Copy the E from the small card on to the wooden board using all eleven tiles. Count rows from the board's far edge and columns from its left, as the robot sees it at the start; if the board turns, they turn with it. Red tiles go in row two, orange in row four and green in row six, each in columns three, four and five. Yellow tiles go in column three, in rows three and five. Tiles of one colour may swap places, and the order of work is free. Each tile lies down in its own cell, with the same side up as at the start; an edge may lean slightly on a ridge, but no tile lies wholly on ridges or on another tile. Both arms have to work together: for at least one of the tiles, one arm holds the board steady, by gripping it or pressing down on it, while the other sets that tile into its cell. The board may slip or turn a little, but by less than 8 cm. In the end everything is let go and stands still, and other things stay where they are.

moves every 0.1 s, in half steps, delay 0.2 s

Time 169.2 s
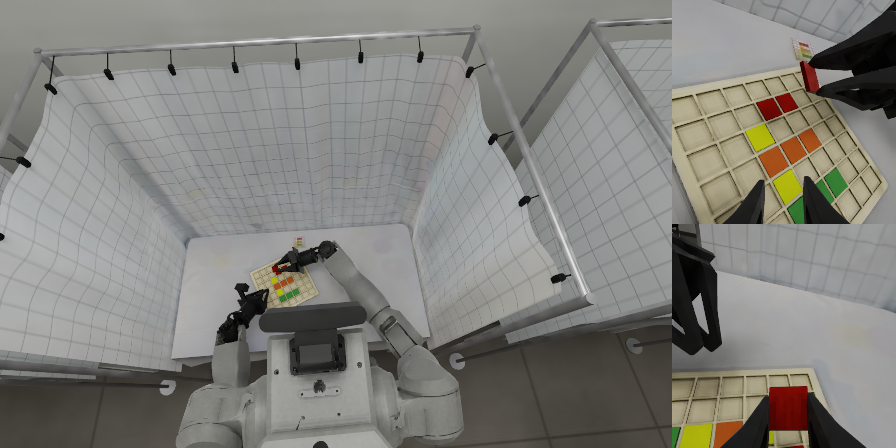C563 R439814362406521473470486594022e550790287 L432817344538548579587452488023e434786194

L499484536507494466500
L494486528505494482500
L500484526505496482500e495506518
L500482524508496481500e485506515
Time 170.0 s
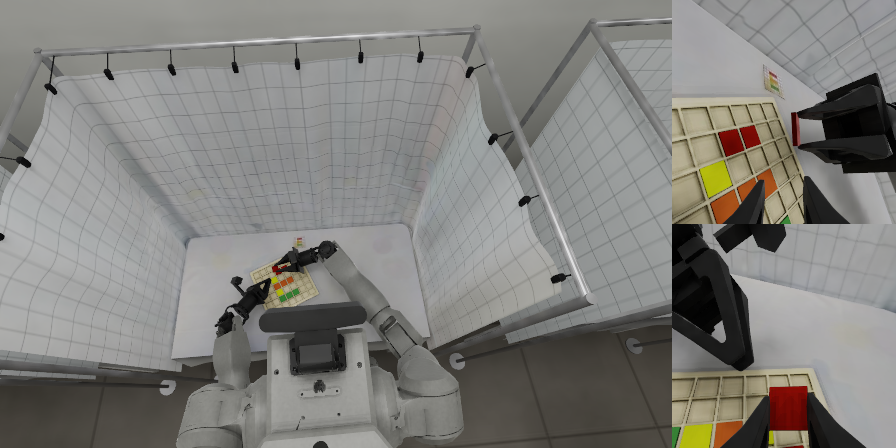C563 R439814362406521473470486594022e550790287 L434815353550530581563423490023e436790204

L494486520505494482500e475502506
L491490513505496490500
L491488513505496492500
L493484513504496496500
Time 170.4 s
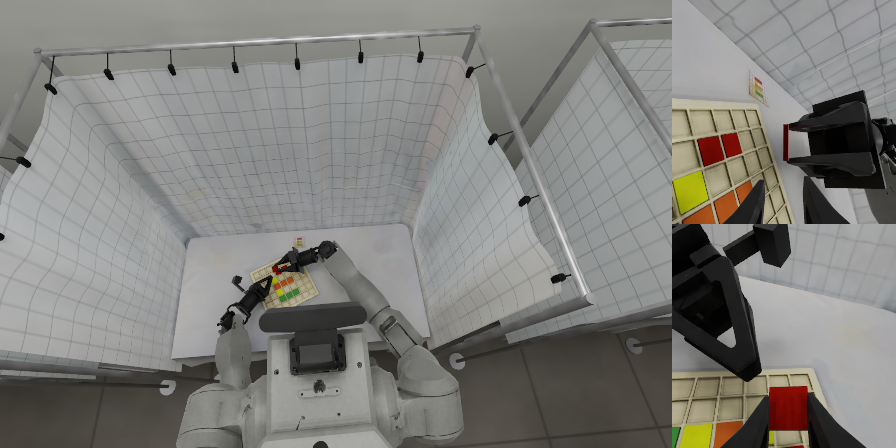C563 R439814362406521473470486594022e550790287 L436815355552522582551415490023e436791206

L495482510e486500501
L493482508e482498499
L490484505506498502500
L492484505506498502500
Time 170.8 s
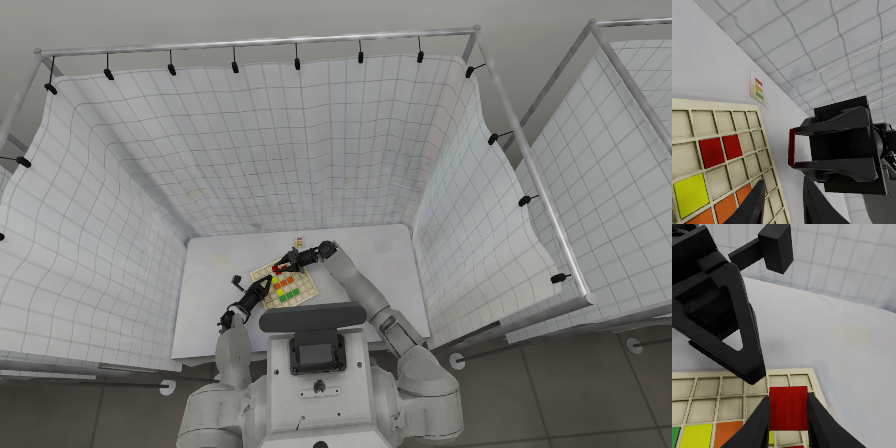C563 R439814362406521473470486594022e550790287 L435815356553520583548413491023e435791207

L494484506
L496488504
L496492504
L498496502
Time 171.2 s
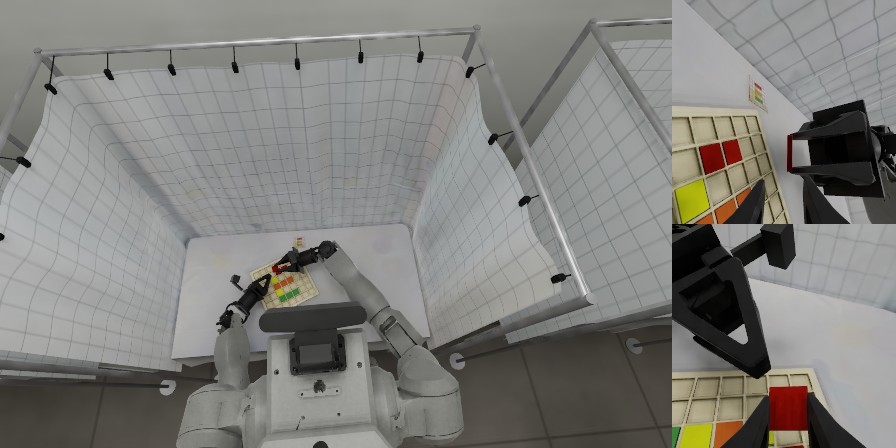C563 R439814362406521473470486594022e550790287 L434814356552519583549413490023e434791206

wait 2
L503498510
L506500521
L507500517
L509500517e479502510
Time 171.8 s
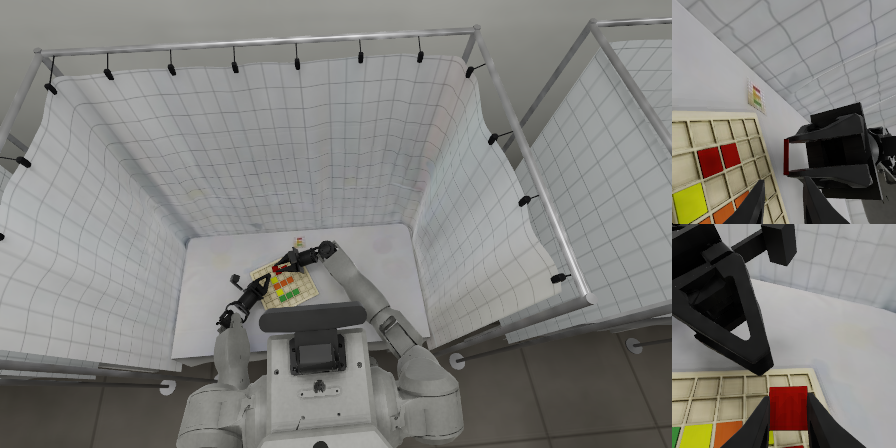C563 R439814362406521473470486594022e550790287 L434813357552519584549414489023e433791207

L507504515e473500506
L507506515
L501504512
L503500514
